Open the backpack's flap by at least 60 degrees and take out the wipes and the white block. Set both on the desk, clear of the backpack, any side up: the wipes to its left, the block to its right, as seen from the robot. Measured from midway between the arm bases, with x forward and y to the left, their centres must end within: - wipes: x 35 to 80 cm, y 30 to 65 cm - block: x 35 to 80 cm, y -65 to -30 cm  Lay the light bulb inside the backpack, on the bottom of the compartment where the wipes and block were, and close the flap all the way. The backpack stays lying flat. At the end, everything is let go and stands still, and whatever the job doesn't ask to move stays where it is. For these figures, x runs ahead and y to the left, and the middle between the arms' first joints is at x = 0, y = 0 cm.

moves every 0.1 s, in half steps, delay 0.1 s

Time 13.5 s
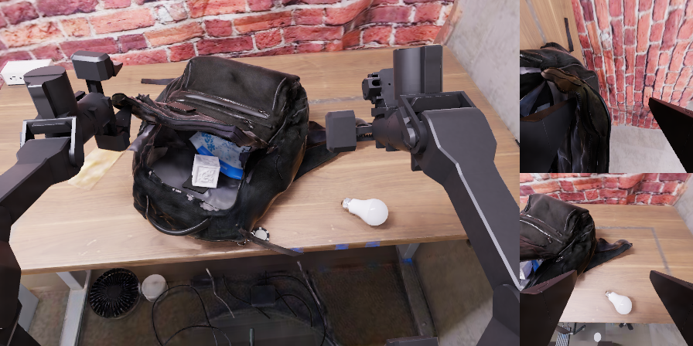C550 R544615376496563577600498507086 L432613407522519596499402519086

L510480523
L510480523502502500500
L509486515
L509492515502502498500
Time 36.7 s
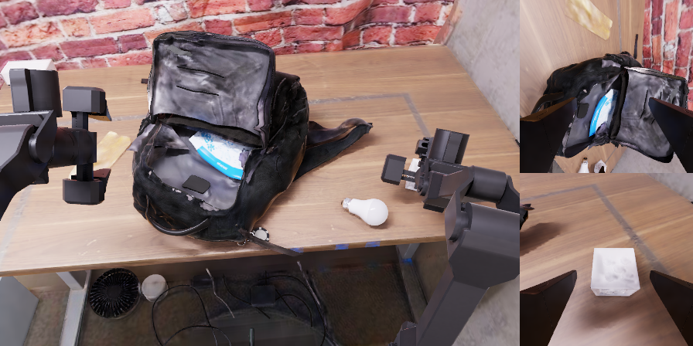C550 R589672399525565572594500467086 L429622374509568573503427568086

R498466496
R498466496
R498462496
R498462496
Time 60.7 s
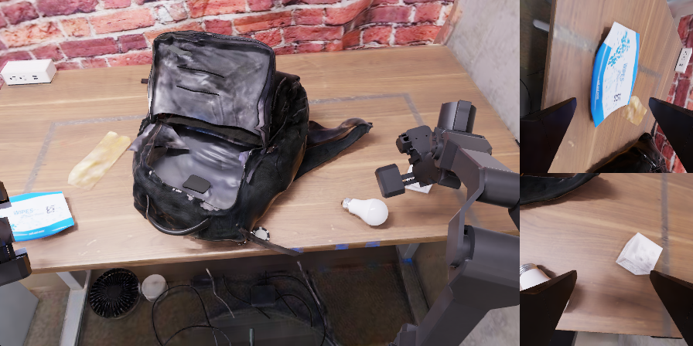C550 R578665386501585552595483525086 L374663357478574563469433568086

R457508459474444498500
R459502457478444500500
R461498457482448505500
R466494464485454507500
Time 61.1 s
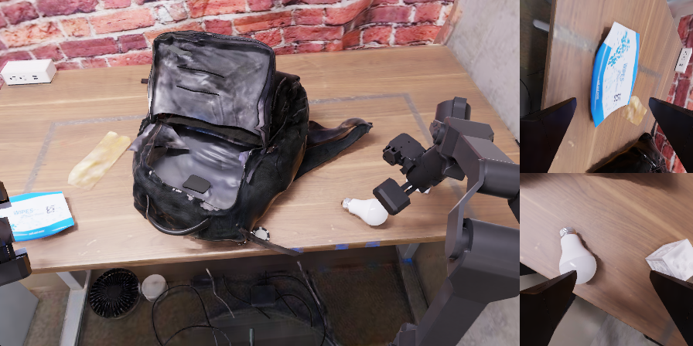C550 R570665378484593534578491561086 L374663357478574563469433568086

R472492468488460505500
R476490472492468505500
R481492479494476506500
R489496489496486504500
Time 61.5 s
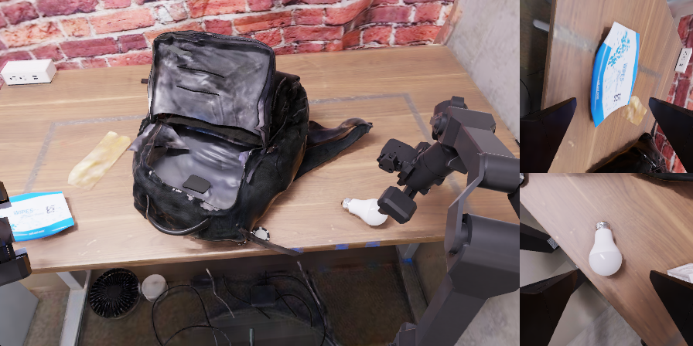C550 R565663372473594522560499580086 L374663357478574563469433568086

R496500496
hold
hold
hold
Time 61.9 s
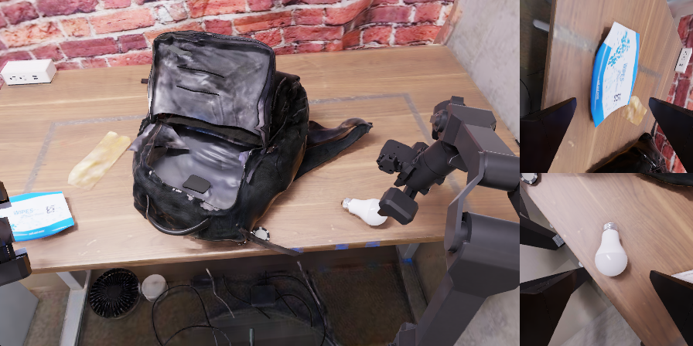C550 R564663371471594519556501583086 L374663357478574563469433568086

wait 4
R496512502500500500493
R492522505500500500493
R492528505
R492528505500498500500
R492526503
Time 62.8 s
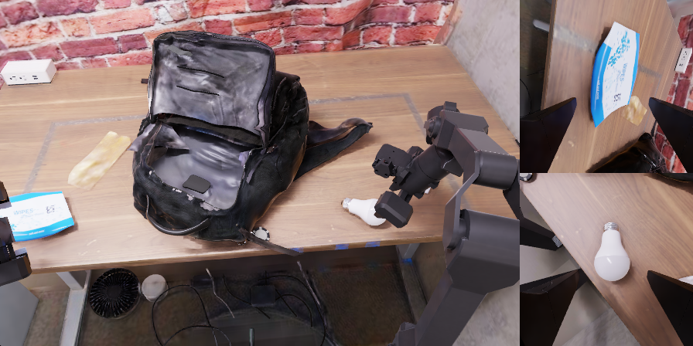C550 R563667371470594519556501583080 L374663357478574563469433568086

R494524504
R496520504
R494520504
R494518504
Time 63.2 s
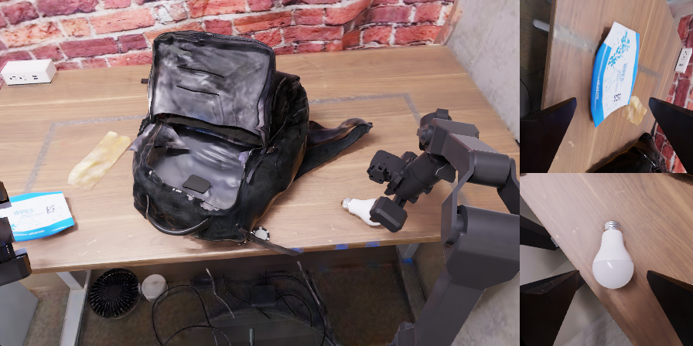C550 R561671372470594519555501583079 L374663357478574563469433568086

R494516502
R496514502
R496512502
R498512502
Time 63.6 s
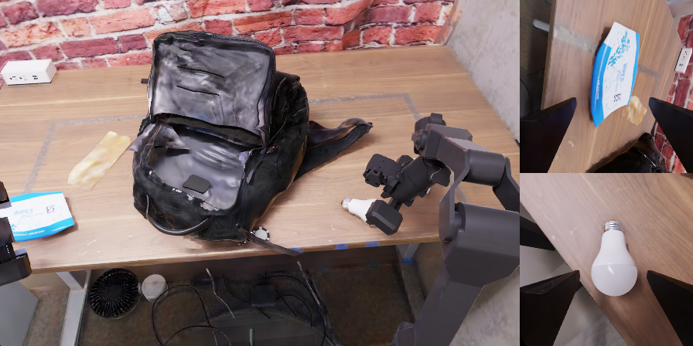C550 R560675373470594519555501583079 L374663357478574563469433568086

R498510502
R496510502
R498510502
R498508502500498500500
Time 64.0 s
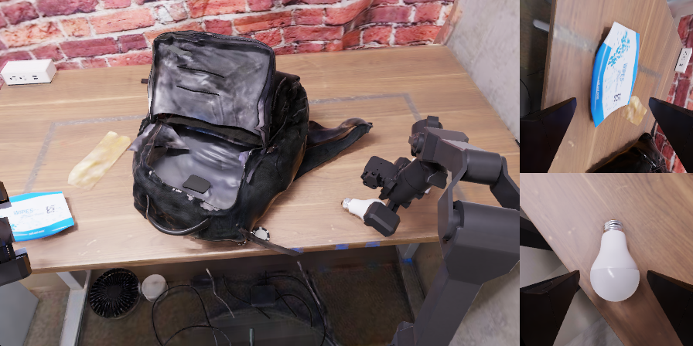C550 R560677373470594519555501583079 L374663357478574563469433568086

R498508502
R496510502
R496510502
R498508502
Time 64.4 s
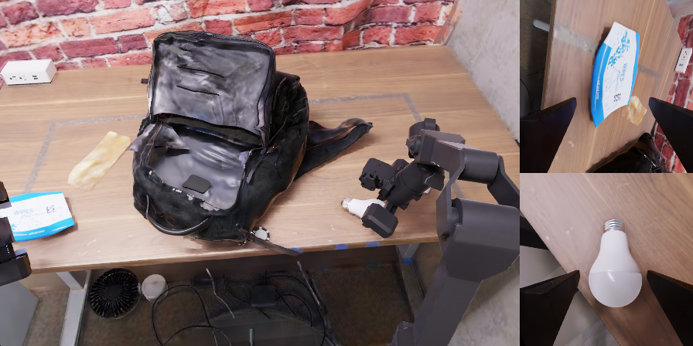C550 R559678373470594519555501584079 L374663357478574563469433568086

R498508502
R496510500
R496508502
R500504502
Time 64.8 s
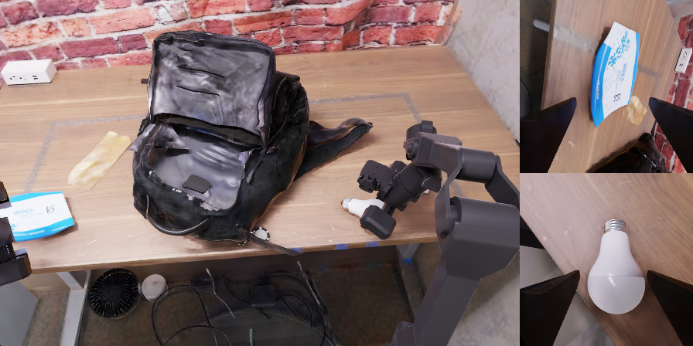C550 R559680373470594519555501584079 L374663357478574563469433568086

hold
hold
hold
R500500500500500500495
R500500500500500500495
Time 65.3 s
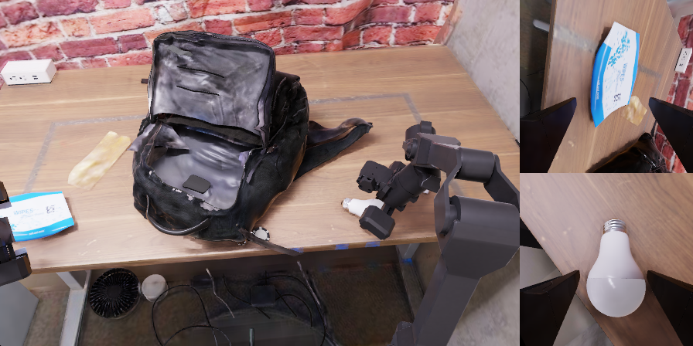C550 R559680374470594519555501584077 L374663357478574563469433568086

R500500500500500500491
R500500500500500500491
R500500500500500500491
R500500500500500500491
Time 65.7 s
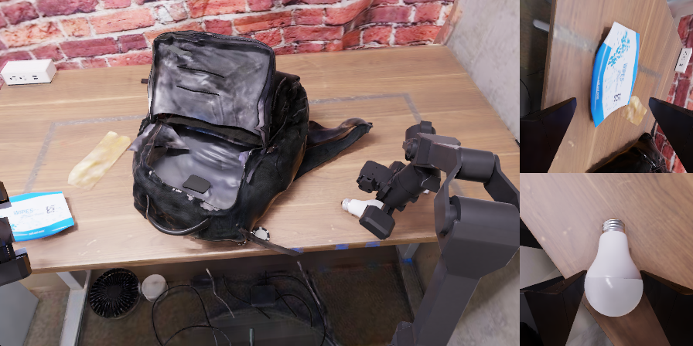C550 R559680374470594519555501584062 L374663357478574563469433568086

R500500500500500500495
R500500500500500500491
R500500500500500500495
R500500498500500500495
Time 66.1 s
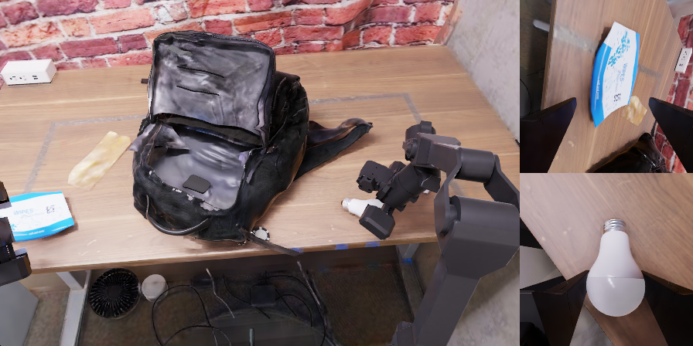C550 R558680374470594519555501584055 L374663357478574563469433568086

R500488500500500500491
R500476500500500500495
R500468500500500500495
R500470500500500500495
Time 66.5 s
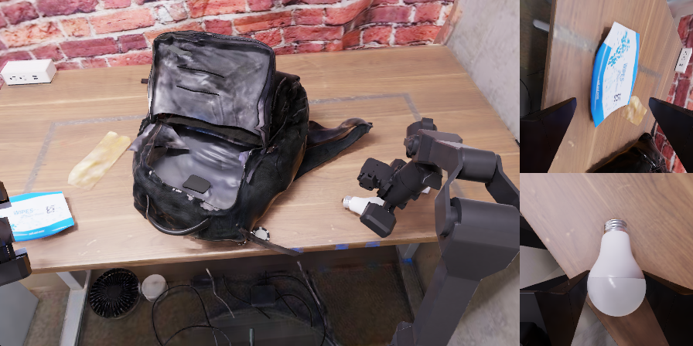C550 R559678374470594518555501584054 L374663357478574563469433568086

R500478502502500500506
R500490500
hold
hold
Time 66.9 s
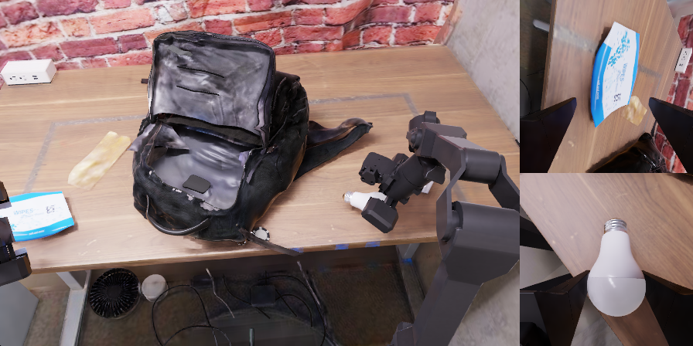C550 R559674374470594519555501584055 L374663357478574563469433568086

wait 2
R496498502
R487494507500502498500
R477486516502506496500
R462480521502508494500
R450472527504510494500
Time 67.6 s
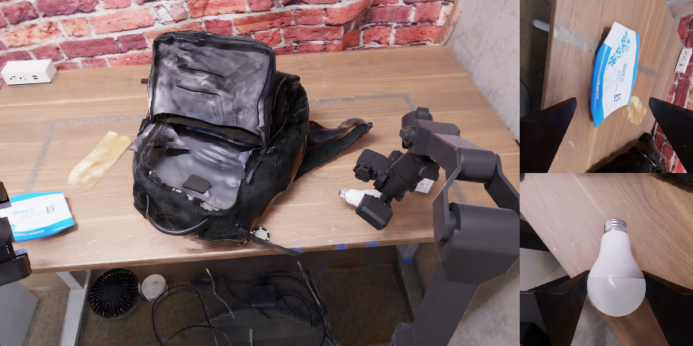C550 R555673375472594520556499583055 L374663357478574563469433568086

R438464530508510495500
R428458531510514497500
R416452528512516499500
R406444526514516501500
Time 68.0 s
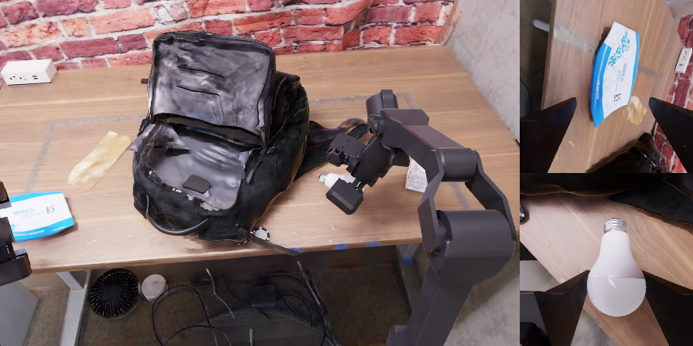C550 R542666381477594527563493578055 L374663357478574563469433568086

R396438519516516503500
R391434512518518507500
R388432502517518511500
R388430494517518517500
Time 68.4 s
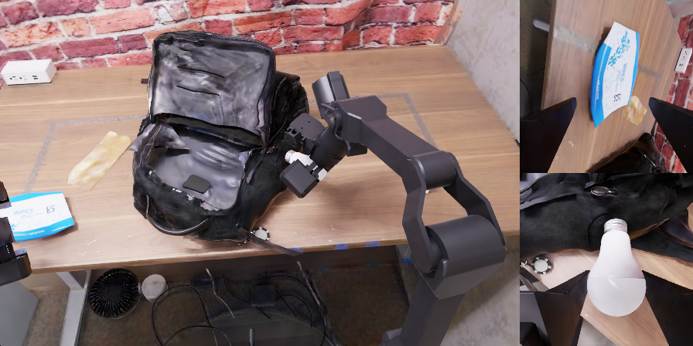C550 R521654385479590539571487569055 L374663357478574563469433568086

R389428484515516519500
R395430477513516521500
R404432471512514523500
R416438470510512523500
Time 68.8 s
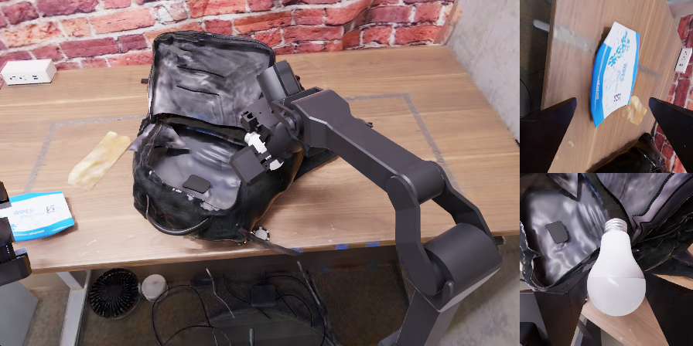C550 R498641382473582550580490559055 L374663357478574563469433568086

R430446471509512521500
R444456472505508518500
R459466479503506514500
R477480488503504508500
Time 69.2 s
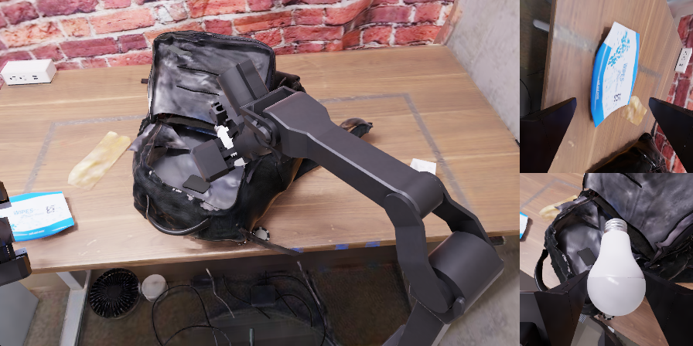C550 R485632377468576557585497553055 L374663357478574563469433568086

R490490495
hold
hold
hold
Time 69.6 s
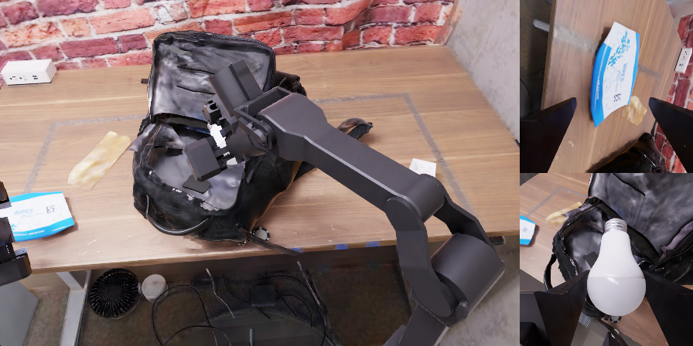C550 R482629376466574558585499552055 L374663357478574563469433568086

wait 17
R493510508498500500500
R474536530494502498500
R454572557488502493500
R443602570485504491500
R443614568485504491500
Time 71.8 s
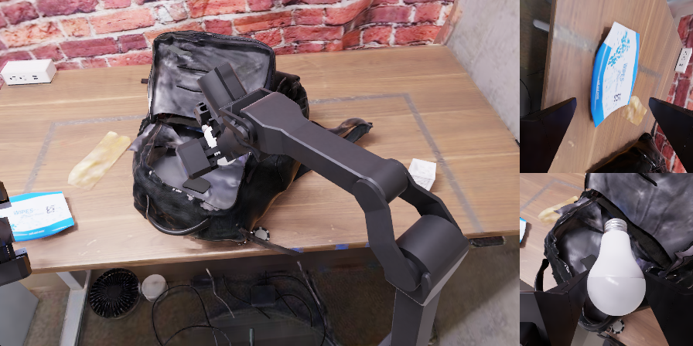C550 R476639383469578555586498551055 L374663357478574563469433568086

R452608555487504491500
R469576536490502493500
R489534515
R498504504
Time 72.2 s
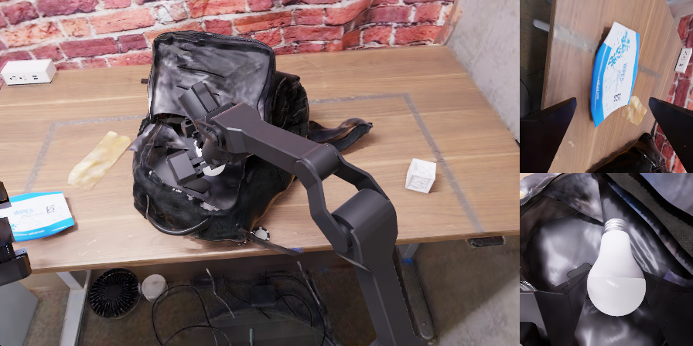C550 R469658392474584549587498549055 L374663357478574563469433568086

hold
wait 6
R502508502
R500512502
R502516502
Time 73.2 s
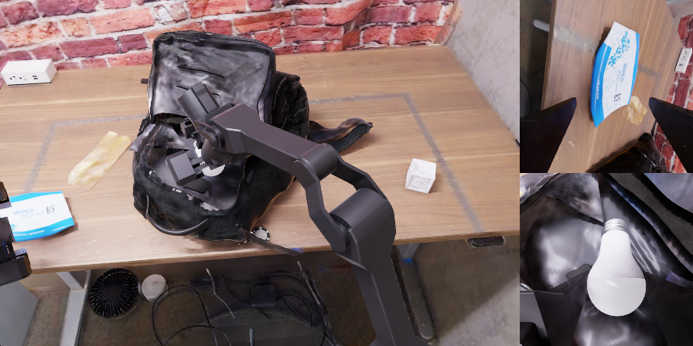C550 R469658392474584549587498549055 L374663357478574563469433568086

R502514502
R502514502
R500514500
R500514500
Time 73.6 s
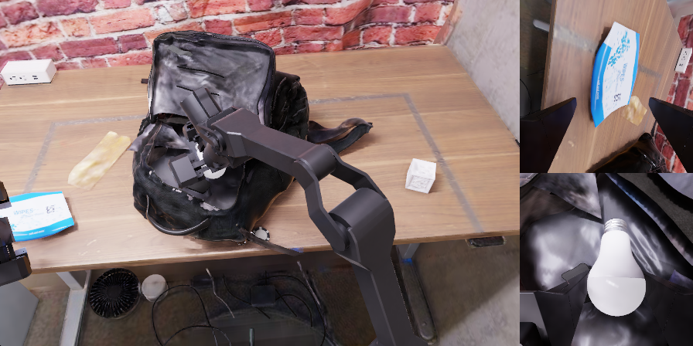C550 R469661393475584549587498549055 L374663357478574563469433568086

R500512502
R500512502
R500512500
R502512500
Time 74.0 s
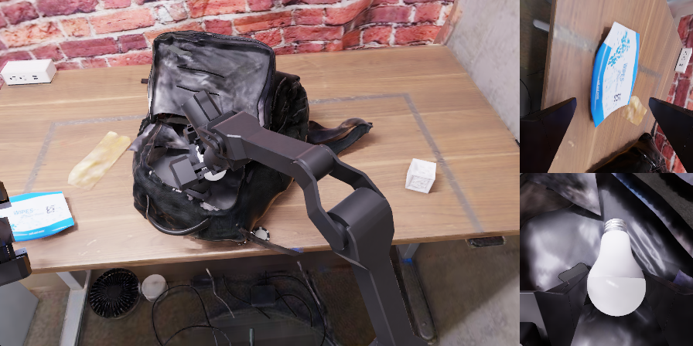C550 R469663393475583549587498549055 L374663357478574563469433568086

R502512500
R500512502
R498510502
R500510500
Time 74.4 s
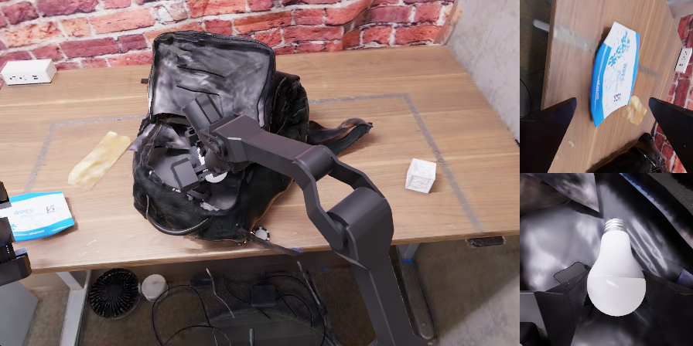C550 R469665393475584549587498549055 L374663357478574563469433568086

R500512500
R500508500
R500504500
hold
